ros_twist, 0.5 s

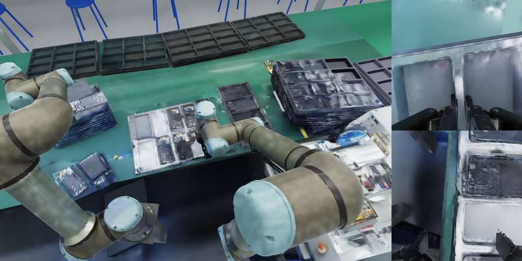R 339 2 75, 0 0 -100, 93 38 0, 87. L 432 758 132, 0 0 -100, 89 45 1, 11. Camera -115 10 976, 53 3 -85, 7 -100 0

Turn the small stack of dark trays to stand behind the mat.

right_twist: {linear: {x: 0.000, y: 0.000, z: 0.000}, angular: {x: 0.00, y: 0.00, z: 0.00}}
right_gripper: {position: 0.087}
left_twist: {linear: {x: 0.025, y: 0.021, z: 0.001}, angular: {x: 0.00, y: 0.01, z: -0.16}}
left_gripper: {position: 0.000}
